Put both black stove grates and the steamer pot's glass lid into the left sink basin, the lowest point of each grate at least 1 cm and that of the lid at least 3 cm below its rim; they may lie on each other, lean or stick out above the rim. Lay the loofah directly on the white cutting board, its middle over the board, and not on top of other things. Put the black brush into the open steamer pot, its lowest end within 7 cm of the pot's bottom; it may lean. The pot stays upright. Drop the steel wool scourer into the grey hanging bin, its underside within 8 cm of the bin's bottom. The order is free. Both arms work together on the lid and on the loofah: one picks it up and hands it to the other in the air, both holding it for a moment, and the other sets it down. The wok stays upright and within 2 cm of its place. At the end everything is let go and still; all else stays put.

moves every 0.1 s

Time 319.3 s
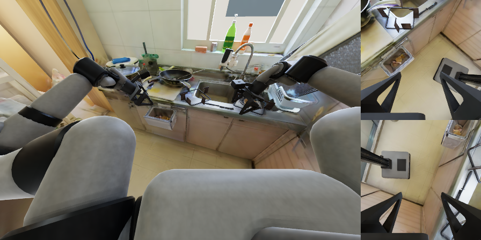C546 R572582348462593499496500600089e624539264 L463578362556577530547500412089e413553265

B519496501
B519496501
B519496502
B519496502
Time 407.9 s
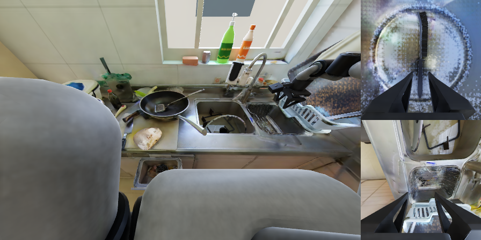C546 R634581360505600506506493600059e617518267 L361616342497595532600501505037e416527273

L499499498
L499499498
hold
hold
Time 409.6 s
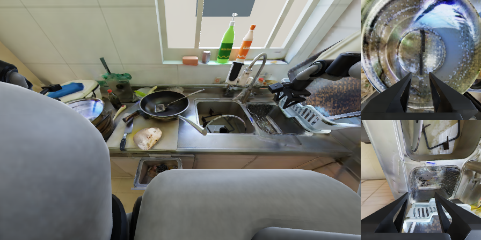C546 R634581360505600506506493600059e617518267 L361580340497595530600501505039e417511265

L501452503
L501473502
L501489503
L503497503
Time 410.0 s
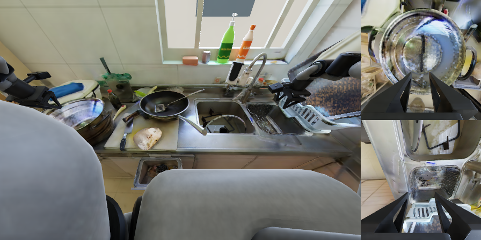C546 R634581360505600506506493600059e617518267 L360570341496595532600502505039e418507264

L502500502
hold
L502499501
hold
hold
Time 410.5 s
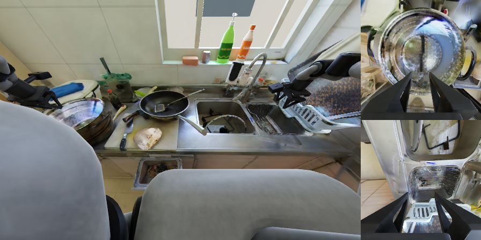C546 R634581360505600506506493600059e617518267 L361570341497595531600502505039e418507264

hold
hold
hold
hold
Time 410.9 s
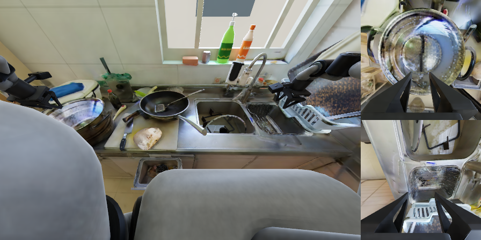C546 R634581360505600506506493600059e617518267 L361570341497595531600501505039e418507264

hold
hold
hold
hold
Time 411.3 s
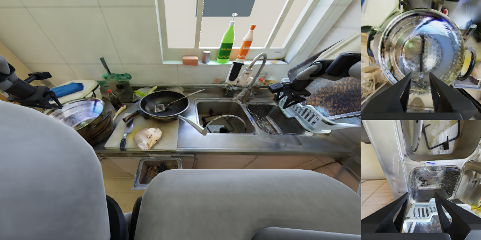C546 R634581360505600506506493600059e617518267 L361570341497595531600501505039e418507264

hold
hold
hold
hold
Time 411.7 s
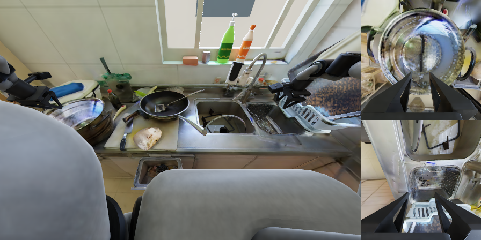C546 R634581360505600506506493600059e617518267 L361570341497595531600501505039e418507264

done
